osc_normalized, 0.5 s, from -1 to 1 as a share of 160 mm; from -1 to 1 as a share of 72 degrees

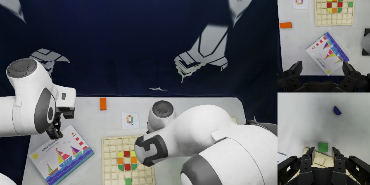R 319 -115 51, -1 0 -100, -91 -43 0, 36. L 321 231 298, -3 -1 -100, -100 1 3, 85. Camera -9 -18 1103, 48 -3 -88, -6 -100 0

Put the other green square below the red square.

[0.012, -0.015, -0.026, 0.000, 0.000, -0.018, 0.14, 0.000, 0.000, 0.000, 0.000, 0.000, 0.000, -1.00]
